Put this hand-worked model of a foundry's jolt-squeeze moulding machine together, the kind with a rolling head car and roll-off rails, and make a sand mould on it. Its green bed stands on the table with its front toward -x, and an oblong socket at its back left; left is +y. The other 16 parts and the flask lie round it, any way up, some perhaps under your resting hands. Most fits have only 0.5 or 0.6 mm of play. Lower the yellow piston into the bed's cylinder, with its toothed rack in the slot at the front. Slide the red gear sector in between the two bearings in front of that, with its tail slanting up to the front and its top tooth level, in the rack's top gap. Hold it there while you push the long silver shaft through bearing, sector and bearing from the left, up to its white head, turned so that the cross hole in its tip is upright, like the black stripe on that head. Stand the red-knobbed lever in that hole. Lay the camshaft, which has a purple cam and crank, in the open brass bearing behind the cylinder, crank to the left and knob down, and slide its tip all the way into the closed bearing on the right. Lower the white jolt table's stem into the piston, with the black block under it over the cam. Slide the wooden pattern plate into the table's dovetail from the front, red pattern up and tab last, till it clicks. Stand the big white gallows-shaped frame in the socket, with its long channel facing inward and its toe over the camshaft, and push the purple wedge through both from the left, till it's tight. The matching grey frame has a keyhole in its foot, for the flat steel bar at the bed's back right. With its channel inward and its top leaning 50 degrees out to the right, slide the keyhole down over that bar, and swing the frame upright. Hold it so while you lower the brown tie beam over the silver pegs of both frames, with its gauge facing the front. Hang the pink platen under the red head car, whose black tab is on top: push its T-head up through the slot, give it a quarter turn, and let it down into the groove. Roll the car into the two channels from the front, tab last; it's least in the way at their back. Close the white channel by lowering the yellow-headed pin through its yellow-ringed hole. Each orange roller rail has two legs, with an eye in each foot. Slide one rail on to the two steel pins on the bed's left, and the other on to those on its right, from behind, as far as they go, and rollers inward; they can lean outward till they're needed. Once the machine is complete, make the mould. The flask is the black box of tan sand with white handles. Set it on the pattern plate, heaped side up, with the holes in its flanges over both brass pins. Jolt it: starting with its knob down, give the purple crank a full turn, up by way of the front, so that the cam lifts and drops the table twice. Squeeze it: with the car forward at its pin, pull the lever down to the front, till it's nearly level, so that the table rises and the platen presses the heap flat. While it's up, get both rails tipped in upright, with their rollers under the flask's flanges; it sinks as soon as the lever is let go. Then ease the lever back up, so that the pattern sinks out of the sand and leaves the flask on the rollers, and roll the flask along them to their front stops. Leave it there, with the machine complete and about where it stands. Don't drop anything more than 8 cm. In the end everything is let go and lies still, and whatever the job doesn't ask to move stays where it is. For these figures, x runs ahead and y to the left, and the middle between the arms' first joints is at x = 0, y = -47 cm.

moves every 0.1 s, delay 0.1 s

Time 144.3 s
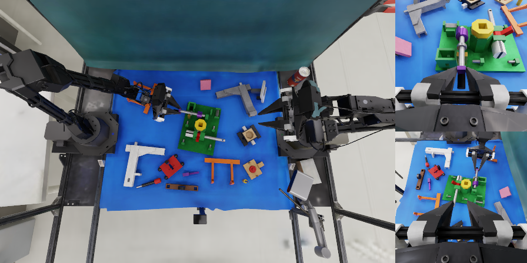C578 R551627287419559503502498600025 L484684312584551484481500402015

L500502500
L500503500
L500504500
L500504500
L500504500
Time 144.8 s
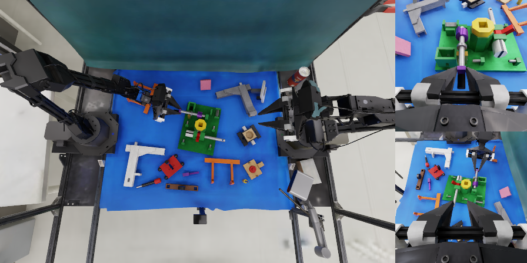C578 R551627287419559503502498600025 L484685312584551484481500402015

L500505500
L500505500
L500505499
L500504500
L500504500
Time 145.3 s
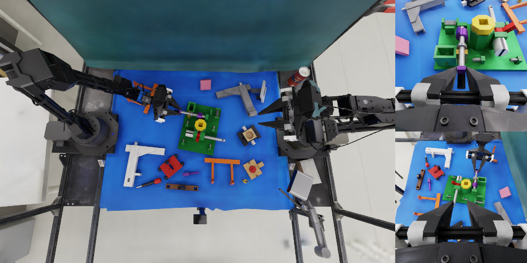C578 R551627287419559503502498600025 L484687312584551483481500402015

L500504500
L500503500
hold
hold
hold
